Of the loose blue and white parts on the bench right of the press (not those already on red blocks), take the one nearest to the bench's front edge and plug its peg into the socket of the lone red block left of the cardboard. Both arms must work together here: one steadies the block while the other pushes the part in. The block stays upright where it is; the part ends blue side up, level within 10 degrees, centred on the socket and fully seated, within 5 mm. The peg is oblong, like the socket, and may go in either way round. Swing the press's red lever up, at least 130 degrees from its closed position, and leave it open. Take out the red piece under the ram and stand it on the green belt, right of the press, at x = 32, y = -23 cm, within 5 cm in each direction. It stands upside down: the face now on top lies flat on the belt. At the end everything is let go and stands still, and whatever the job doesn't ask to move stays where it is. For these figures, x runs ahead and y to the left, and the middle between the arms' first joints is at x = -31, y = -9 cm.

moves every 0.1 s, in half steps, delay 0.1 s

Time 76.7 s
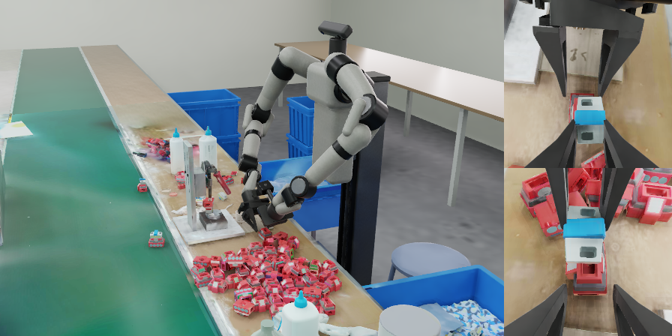C520 R507708667531565430408500460038e507635779 L511697660478572566590489542021e579594624

R503506492 L501508504
R502506494 L499506502
R501504496 L501506503
L502504505
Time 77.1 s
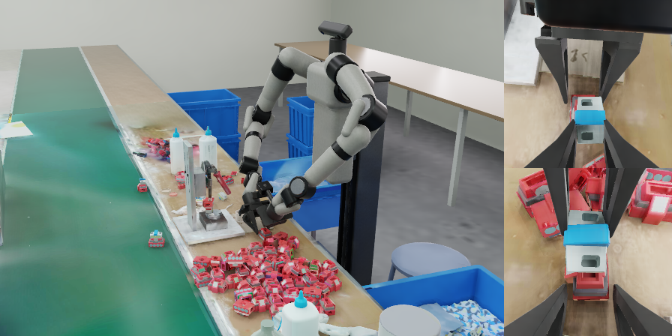C520 R508709666531565430408500460038e507636778 L511698661478572566590489542021e579595624

L503504503
L504502501
L503502503
hold
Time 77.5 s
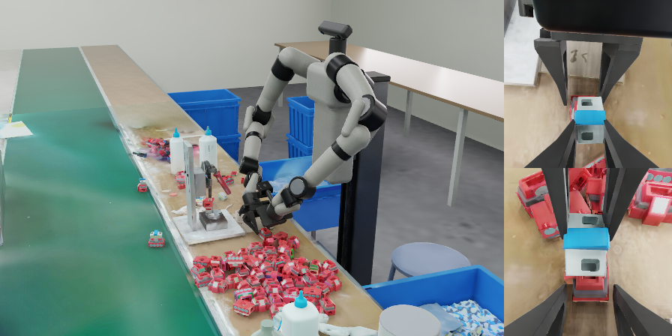C520 R508709666531564430409500460038e507636778 L511698661479572566590489541021e579595624

hold
hold
hold
R500500500500500500483
R500500500500500500483
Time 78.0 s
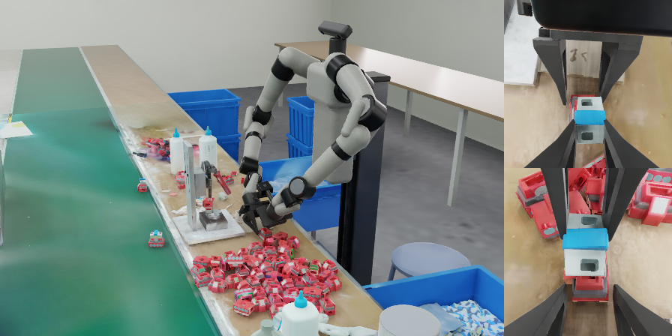C520 R508709666531564430409500460034e507636778 L511698661479572566590489541021e579595624

R498500499500500500491
R500500500500500500494
R500500500500500500494
R500500500500500500494
R500500500500500500504
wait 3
L499506502500502500490
L499510504500506500490
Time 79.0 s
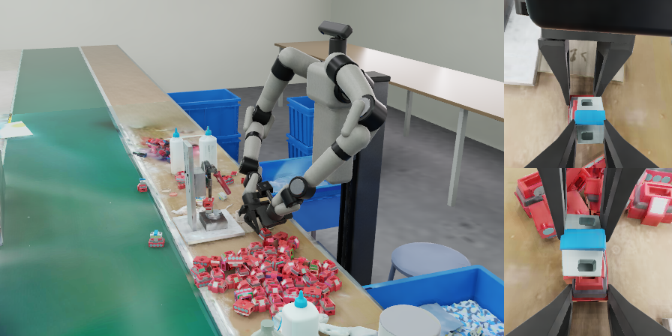C520 R507709666531564430408499460027e507636777 L511699661479572566591489541021e579595624

L497510503
L499510502
L497506501
L497504501
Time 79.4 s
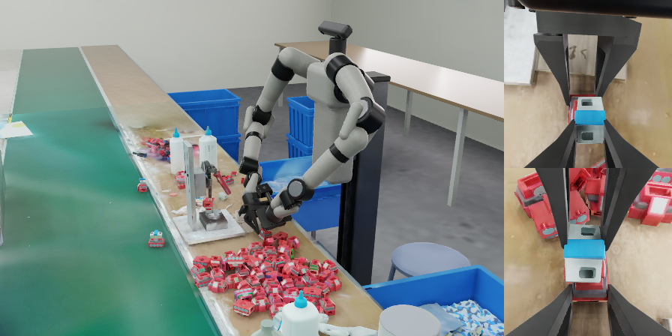C520 R507709666531564430408499460027e507636777 L510701661480573566591489540021e577597624

L501506504
L500506506
L498504506
L498504506
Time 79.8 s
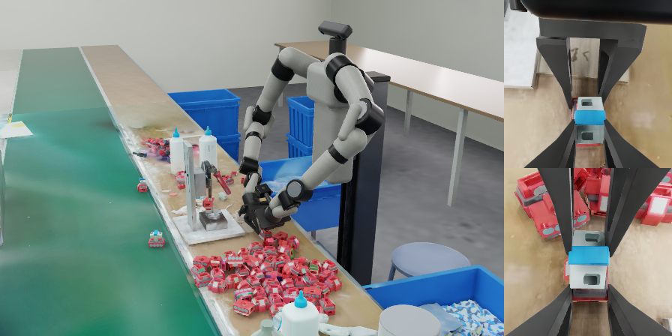C520 R507709666531564430408499460027e507636777 L510701662480573566591489539022e577598624

L499504502502500507490
L503504499504500512490
L508506496505500515490
L510508497504500512490
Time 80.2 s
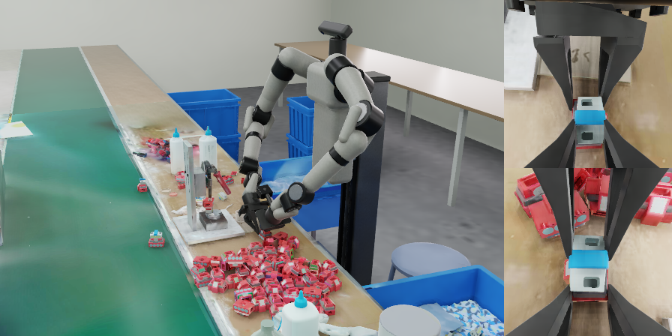C520 R507709666530564430408499460027e507636777 L510702662477571567592494539022e577599624

L510508497503500510490
L509506499
L507506498
L504504499
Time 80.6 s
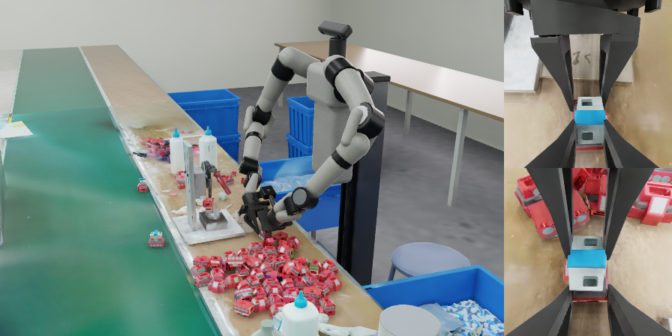C520 R507709666530564430408499460027e507636777 L510702662473568568592499538022e578600624

L505504498
L505504498
L505504498
L504504499
L504502499
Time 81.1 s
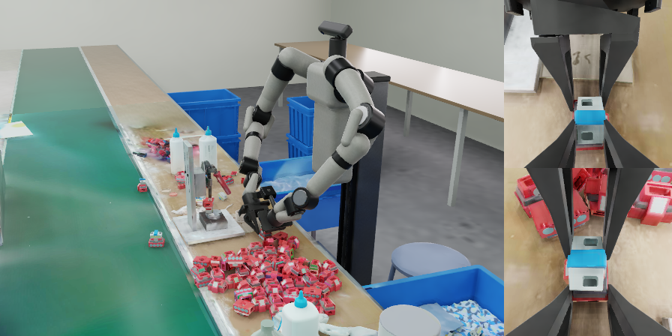C520 R507709666530564430408499460027e507636777 L510702662472568568592499538022e578601624

L504502499
L503502499
L501500498
R502500501500500500517 L501500498500500500516
R502500501500500500517 L499500497500500500516
R500500500500500500512 L498500499500500500514
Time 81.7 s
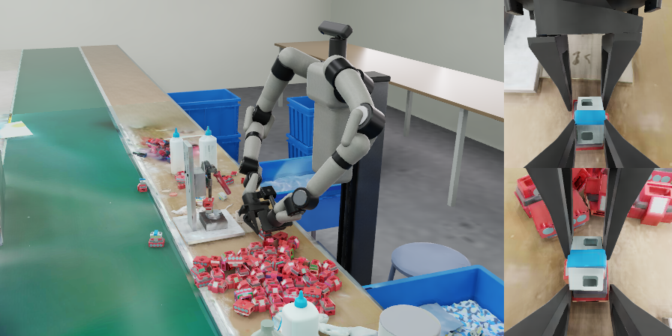C520 R507709666530564430408499460037e507636777 L510703662472568568592499539028e578601624

L495494502
L495494502
L494494500
L494494500
R491480518497502501500 L499474491502498501500
R485460535 L503452480504498501500
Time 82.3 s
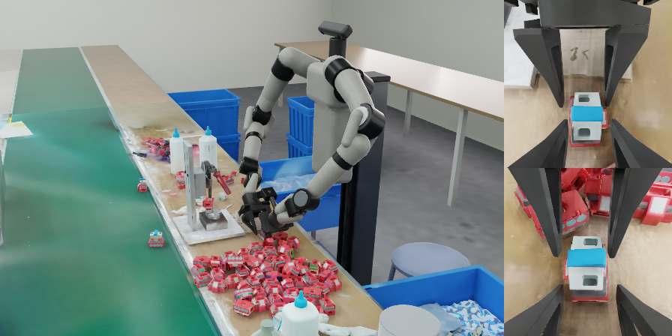C520 R507709666530564429408499460043e507636779 L511703661473568568592498539035e578600624

R481454553490508503500 L488446481510490508505
R472458560485514507500 L471452492515484516505
R475466568483516505500 L453468513519482518509
R478476573484514503500 L442482526520482516506
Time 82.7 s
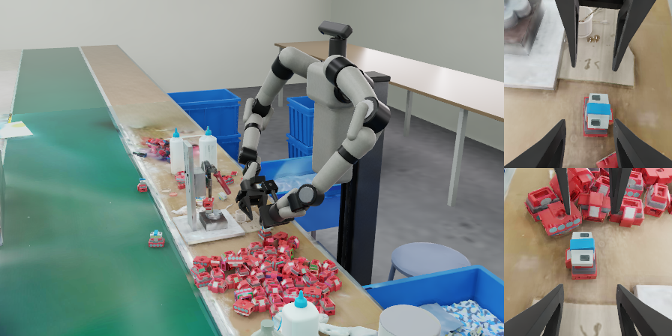C520 R503699674524558422406492466043e507630789 L508694658464562570589501545041e581597623

R481480563487512502500 L443488528519484513500
R474476561487512500506 L440488525517484512507
R470470559484512498506 L435488521518482515507
R466472558483512500500 L434486523518484515500
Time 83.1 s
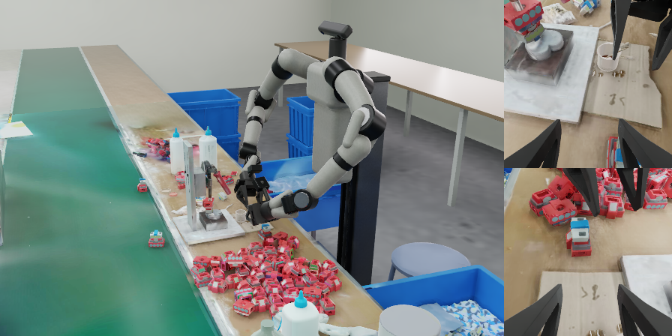C520 R499693686517549414404488474047e510625801 L497691663451549572584502555049e578603624

R459474549484510496500 L437482520519482513508
R453466536481508493500 L438476514520480516508
R454472526484506496500 L447478506516482514505
R455478512486502493507 L459482507515486512510
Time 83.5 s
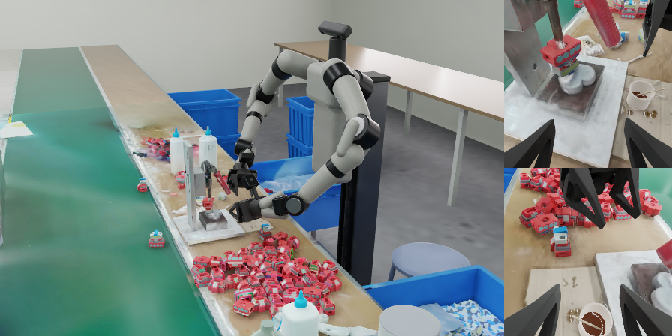C520 R491686694511536407402487483048e512621807 L485687666439535571577503564058e575609625

R458480500486498486507 L466484505514486509510
R456478493487498489500 L467486503514486509506
R466476488488498493500 L473488503512488509500
R474482490490498492500 L477494504508490507507
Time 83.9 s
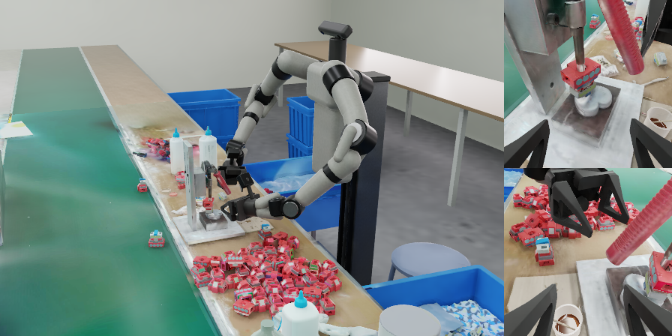C520 R482682695513527405402492484055e512622806 L479684667432525568571502570067e574614627

R477486494493496491500 L480496508507492505507
R483486494494496494500 L480496508505494504505
R487488495495496496500 L483496507505494504500
R488490498495498496500 L486498503503494503500
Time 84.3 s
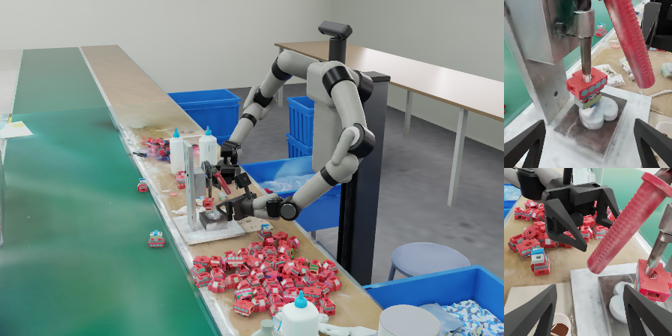C520 R478680694516522404402497483055e511624804 L475684669428521567568501573074e573616628

R488492498495498496500 L489498502503496503500
R491492497 L489498502
R491492497497498497500 L489496502503496503500
R492492497 L490498505504496501500
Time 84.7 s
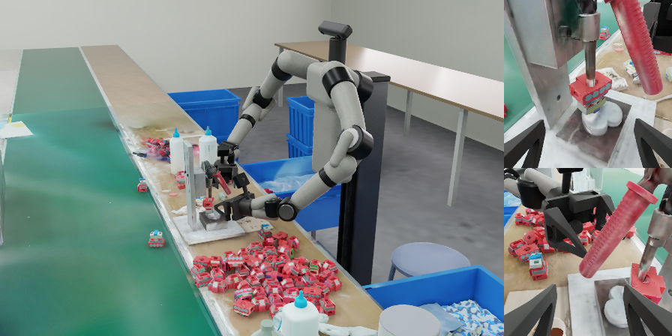C520 R476679693517519403402499482055e511624803 L474684669427519566567501574074e572618628

R492494499497498497500 L491498501
R496494499 L494498500
R496496501 L495498496
L495498496
